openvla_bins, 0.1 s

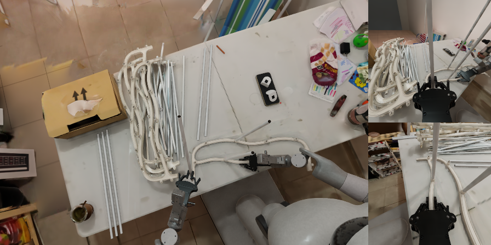R 284 193 1201, -85 11 52, 0 -98 20, 15. L 26 212 1017, 28 -81 51, 95 18 -24, 10. Camera 1231, 0 -19 -98

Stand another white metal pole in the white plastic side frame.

128 128 128 128 128 128 0 139 112 136 144 123 128 0
